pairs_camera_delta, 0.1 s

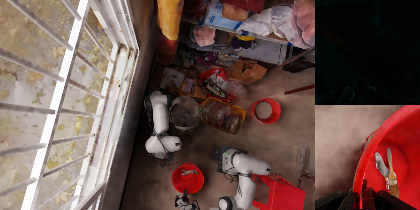R 278 855 1938, 14 -37 92, 6 -92 -38, 5. L -38 7 2153, -6 8 99, -25 96 -9, 14. Camera 2176, -1 -10 -100

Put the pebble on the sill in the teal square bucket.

R: position x=-11 y=+0 z=-9 rotation rx=+1.0 ry=-2.0 rz=-0.2 grip=-5 | L: position x=+0 y=-1 z=-5 rotation rx=+0.1 ry=+0.1 rz=-0.1 grip=-14
